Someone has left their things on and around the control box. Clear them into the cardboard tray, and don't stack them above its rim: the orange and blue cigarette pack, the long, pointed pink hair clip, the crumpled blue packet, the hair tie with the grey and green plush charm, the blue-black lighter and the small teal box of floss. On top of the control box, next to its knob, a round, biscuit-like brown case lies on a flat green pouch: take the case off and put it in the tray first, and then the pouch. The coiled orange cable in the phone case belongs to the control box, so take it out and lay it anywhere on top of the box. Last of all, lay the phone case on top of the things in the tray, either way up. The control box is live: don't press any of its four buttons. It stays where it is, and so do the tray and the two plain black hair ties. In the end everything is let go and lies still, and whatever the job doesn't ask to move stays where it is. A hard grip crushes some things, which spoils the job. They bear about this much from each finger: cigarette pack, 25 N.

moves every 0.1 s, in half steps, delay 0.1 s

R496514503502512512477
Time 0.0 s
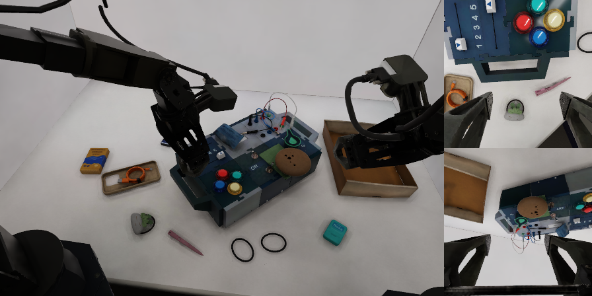C546 R559582331488580559403503475070 L486598339510599511547505412070

R492526503506526525477
R489544506510540543487
R485554508514550555500
R483560508515550563500
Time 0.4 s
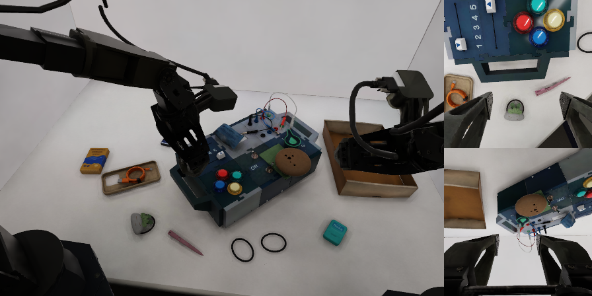C546 R558587332485575564401484496048 L486598339510599511547505412070

R481558509517544562500
R483552506515538561500
R487546506514534557500
R484540502511526551500
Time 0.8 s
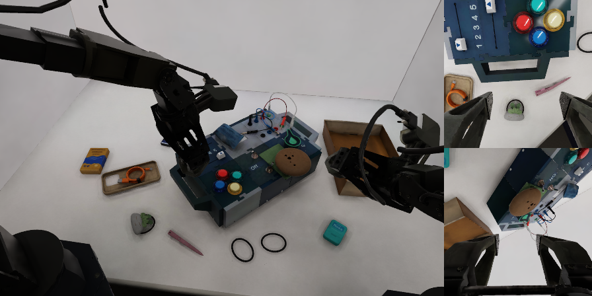C546 R556597333479561576419446521048 L486598339510599511547505412070

R484538500511520547500
R486532502508516543500
R488530500508514541500
R492528499506514540500
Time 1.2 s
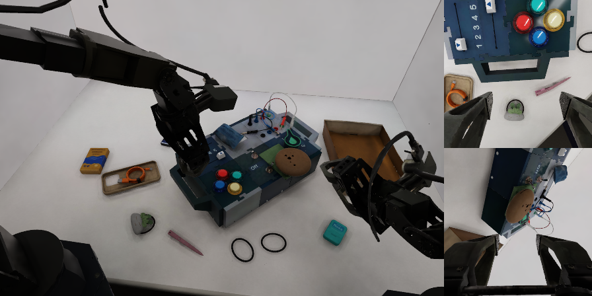C546 R554603334474550583443423529048 L486598339510599511547505412070

R494524499505514538500
R494524499505512536500
R494524499505512536500
R492522501505510534500
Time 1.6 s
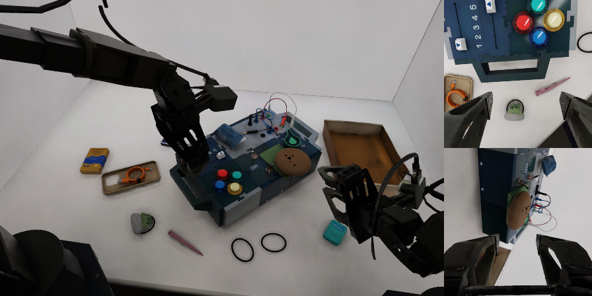C546 R553608335471541587467411531048 L486598339510599511547505412070

R491520505503508532500
R485520524503506524500
R481520537505504518500
R484512527503500510500
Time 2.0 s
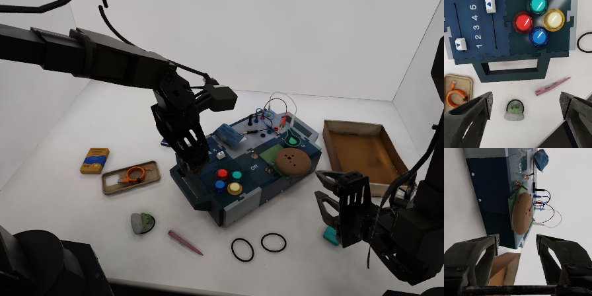C546 R552613338470535589487406532048 L486598339510599511547505412070

R490502512
R494496501
R496494501
R498494498
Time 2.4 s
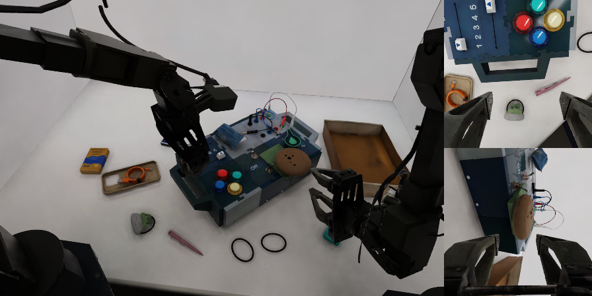C546 R551615341469533589490406532048 L486598339510599511547505412070

R498496498
R498494500
R498494498
R498496500
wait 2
R488506516502500498500
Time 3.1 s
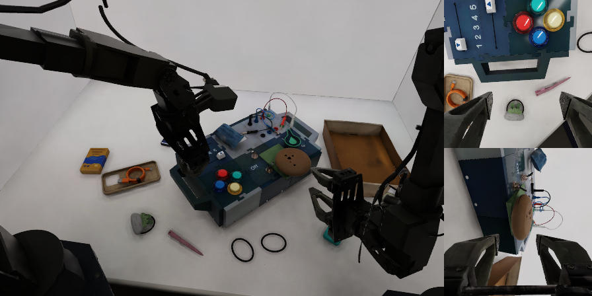C546 R550614341469533589490406531048 L486598339510599511547505412070

R477512536
R474516542
R480518541
R489514534
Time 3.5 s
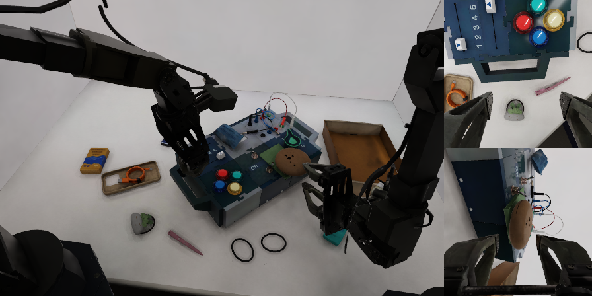C546 R547615346469532589488405530048 L486598339510599511547505412070

R492514525
R494510515
R495508509
R496506503
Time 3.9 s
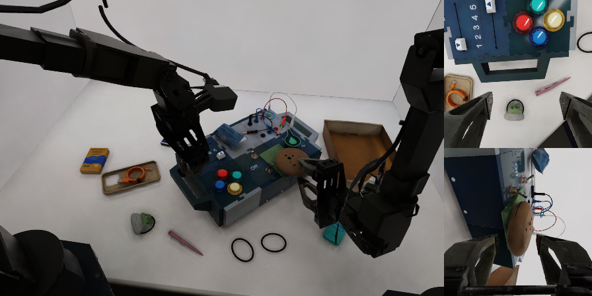C546 R546617349469532590488405530048 L486598339510599511547505412070

R498504502
R498506502
R498506502
R498504502
hold
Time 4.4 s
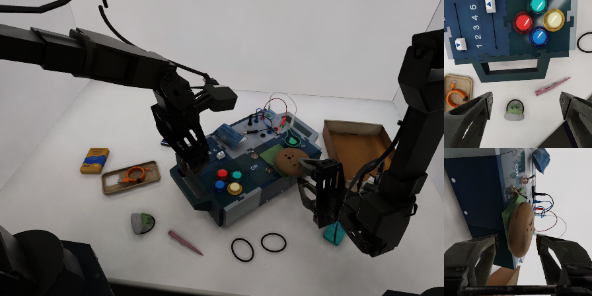C546 R546617350469532589489405530048 L486598339510599511547505412070

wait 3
R500500502
R499500506
R499502504502500500460
R498502502502500500460
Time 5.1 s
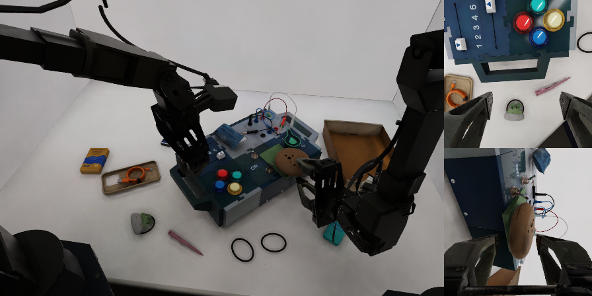C546 R546618350469532589489405530041 L486598339510599511547505412070

R500498500502500500466
R500500500500498498478
R500498500500498498478
R502500500500500498478
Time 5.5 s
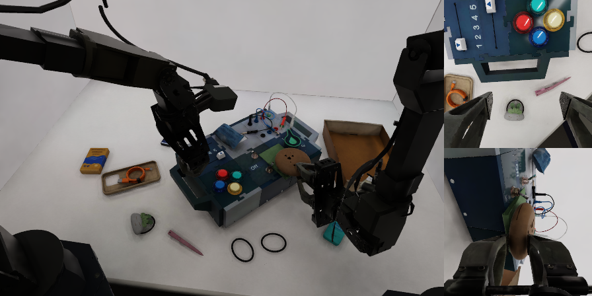C546 R545618351469532590489405530022 L486598339510599511547505412070

hold
hold
hold
hold
R502480500
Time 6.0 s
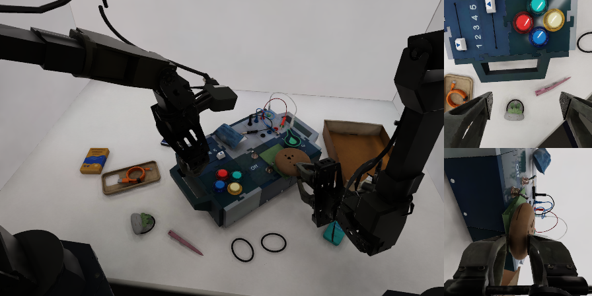C546 R545618351469532590488405530022 L486598339510599511547505412070

R502462502
R504436501
R508422499
R524432511496506499490
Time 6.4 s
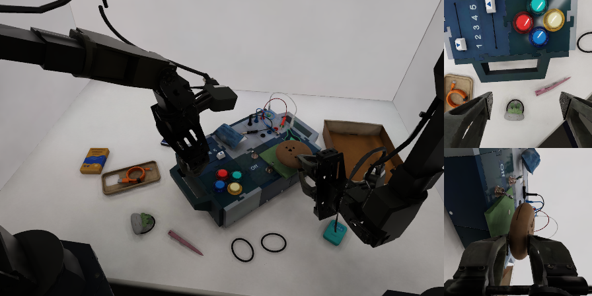C546 R545610352469532590488405529022 L486598339510599511547505412070

R544452522492514499490
R582484551486524498490
R610504575480532499490
R628516593478536499490
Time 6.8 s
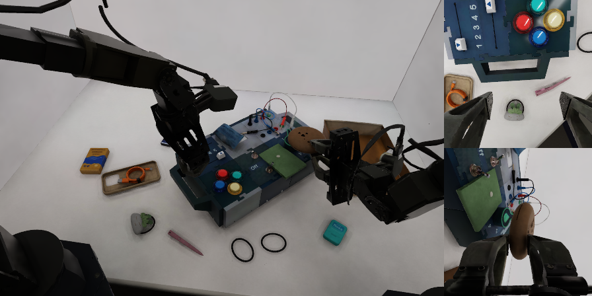C546 R554604356477538589489408537022 L486598339510599511547505412070

R627520597480536499490
R623534596479532497490
R620546592480528499490
R609558583482524501490
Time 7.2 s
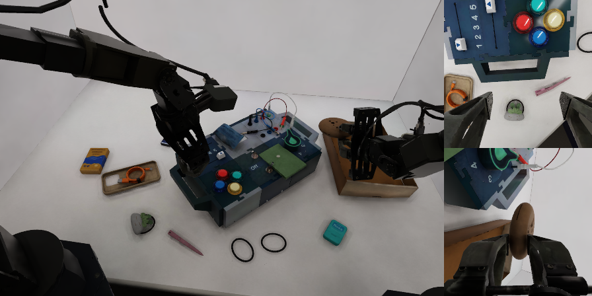C546 R576609372496551586496414551022 L486598339510599511547505412070

R600562577484520500490
R563574560482512503490
R534584544480506503490
R512572531482502503490
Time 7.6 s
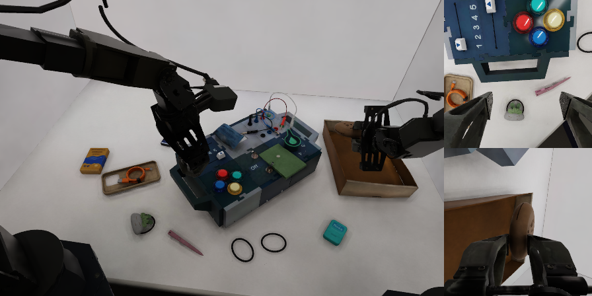C546 R590622383504562578502421562022 L486598339510599511547505412070

R506552525484500502490
R503532522488500502490
R503522518492500501490
R502508516498500500524
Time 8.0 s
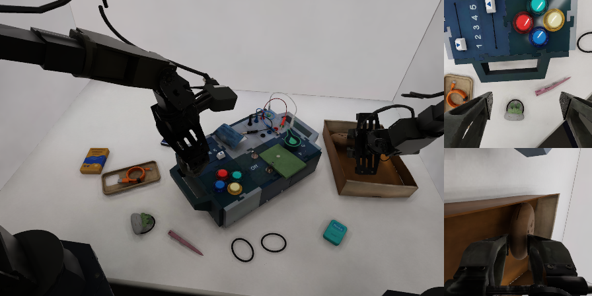C546 R591632386504570571502429570022 L486598339510599511547505412070

R502498514502502500524
R501498508502502502519
R499494510
R499492510
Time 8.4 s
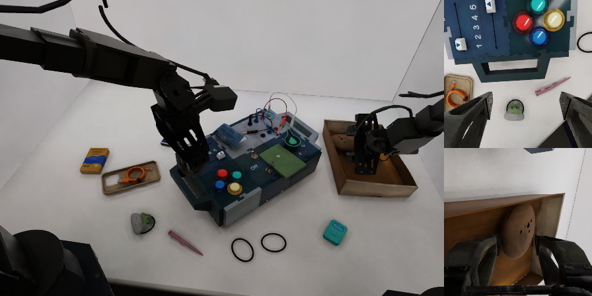C546 R592633386504571570502430571044 L486598339510599511547505412070

R499492510
R499494510
R499496506
R499498504
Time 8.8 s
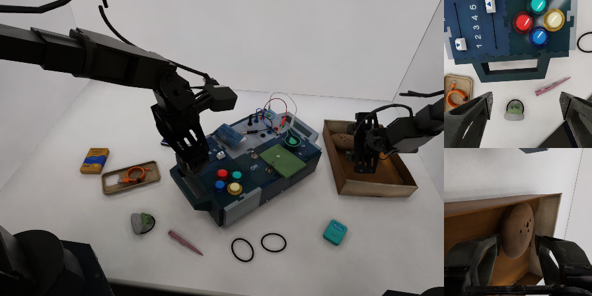C546 R592633387504570571502429570044 L486598339510599511547505412070

hold
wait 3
R497474482
R497446464
R492408457499498496500
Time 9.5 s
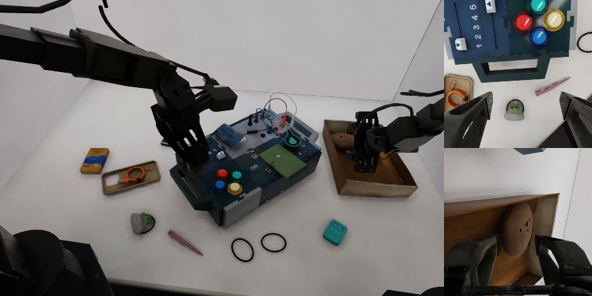C546 R591631386504570571503429570044 L486598339510599511547505412070

R486386460501496494500
R451410436510484497487
R420446408516474498487
R397482389520468501492
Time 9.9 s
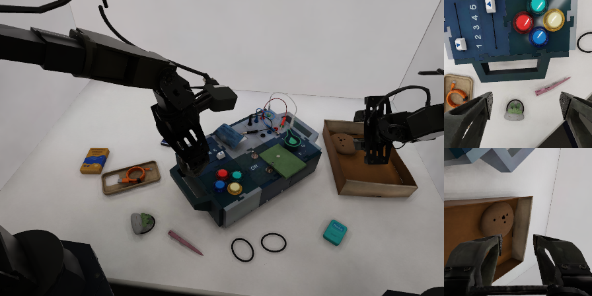C546 R586614378501567574498426567036 L486598339510599511547505412070

R388500381525466505500
R388512379525464507500
R389514376525464508500
R397518383521466509500
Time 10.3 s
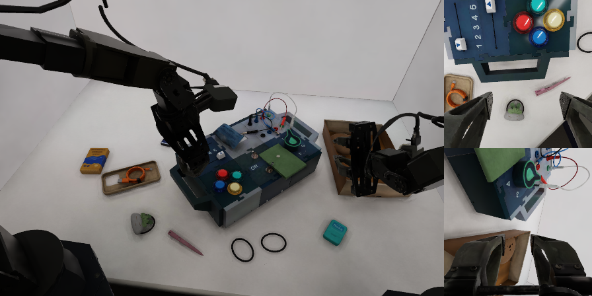C546 R566613359483553583487415552032 L486598339510599511547505412070

R402520391518468510500
R426528436511476507500
R444532478505482503500
R475526495500492500500
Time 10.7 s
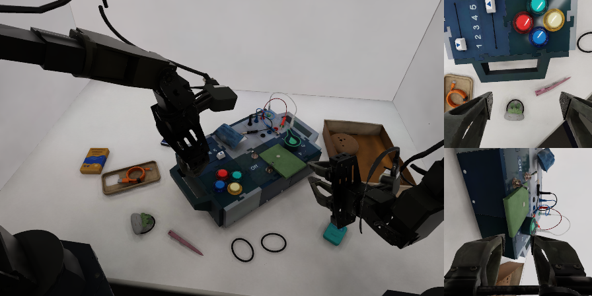C546 R550615346464542584484409538032 L486598339510599511547505412070

R492514497
R501508494
R503508492
R503508492
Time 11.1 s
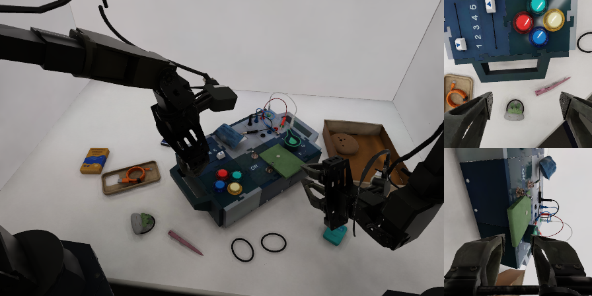C546 R547617347462541583484409538032 L486598339510599511547505412070

R503508493
R503506493
R503506493
R501504494
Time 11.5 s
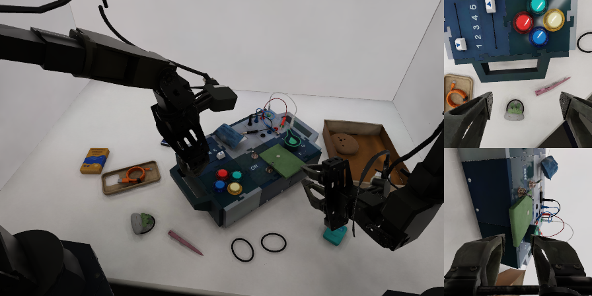C546 R547617346462541583483409538032 L486598339510599511547505412070

R501502496
R501502496
R501502496
hold
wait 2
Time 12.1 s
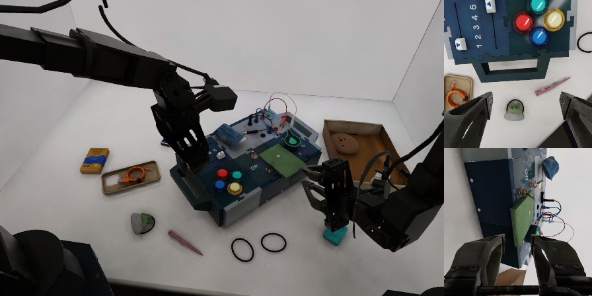C546 R548618346462542583482409538032 L486598339510599511547505412070

hold
R494508515
R488516530
R483516537
R481512537
R484508531
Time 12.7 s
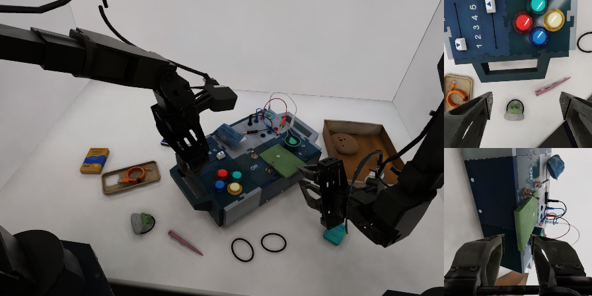C546 R546620349463543582482410539032 L486598339510599511547505412070

R488504528
R491500520
R494498513
R495498511
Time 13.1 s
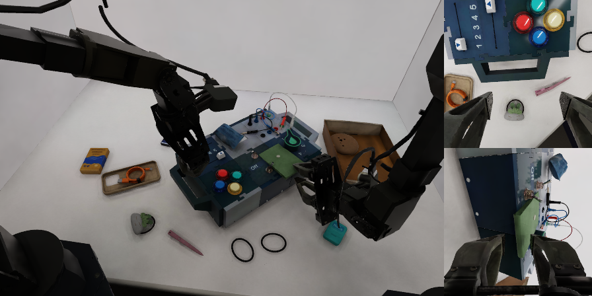C546 R545622352463543582481410539032 L486598339510599511547505412070

R495498509
R495496511
R495496507
R497498505
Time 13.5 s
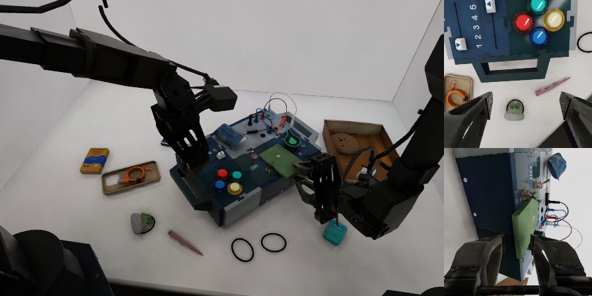C546 R545622353463543583482409539032 L486598339510599511547505412070

R500498502
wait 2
R500498502
R498498502
R498496502500500500468
R498496502502500500468
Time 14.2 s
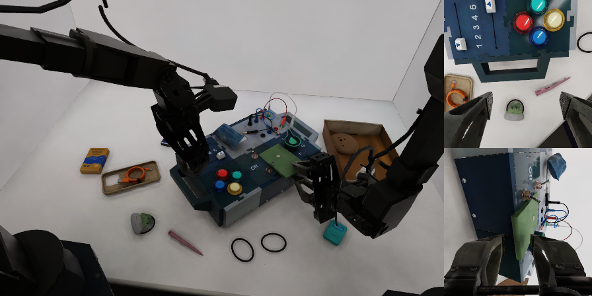C546 R545622353463543582482410539025 L486598339510599511547505412070

R498496502502500500482
R500502500500500498488
R498502500500500498488
R500502500500500498488
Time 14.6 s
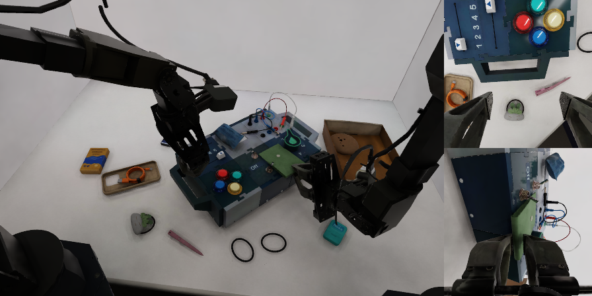C546 R544621353463542583483409538012 L486598339510599511547505412070

hold
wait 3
R502480498
R505462495
R509434493
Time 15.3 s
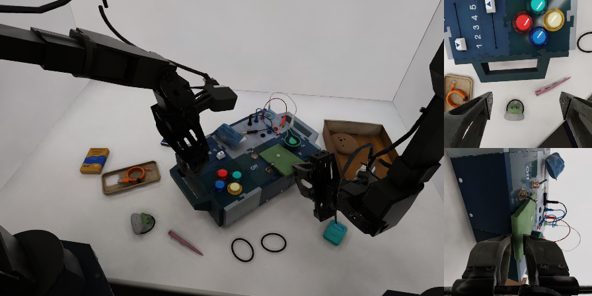C546 R544619354463542583482409538012 L486598339510599511547505412070

R515418490500500500489
R517412490498502500490
R519412493500504498491
R545440502497512494491
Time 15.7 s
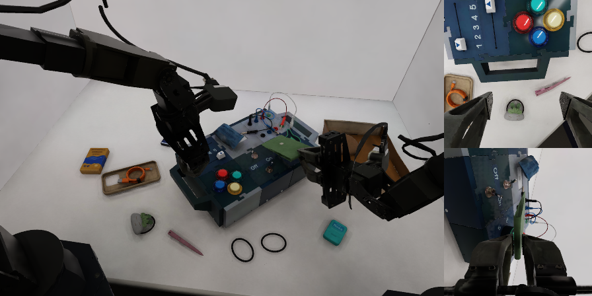C546 R545603353462541583482409537009 L486598339510599511547505412070

R572466510495522491491
R615496524489538492491
R638510535487546494491
R650518549488550498491
